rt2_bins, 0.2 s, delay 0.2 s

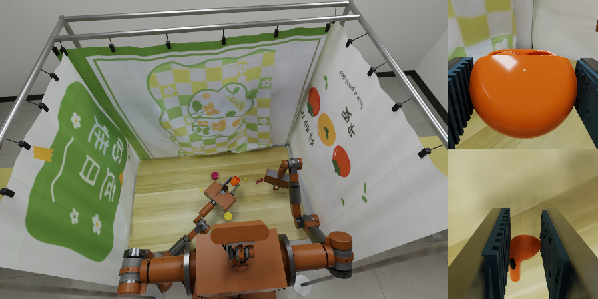R 444 -292 66, 1 -2 -100, -42 -91 1, 16. L 462 -39 141, 68 -73 -6, -73 -68 2, 48. Camera -118 41 1395, 54 -3 -84, -8 -100 -2

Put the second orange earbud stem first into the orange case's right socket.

0 141 162 152 118 115 111 226 128 128 128 128 128 128 238
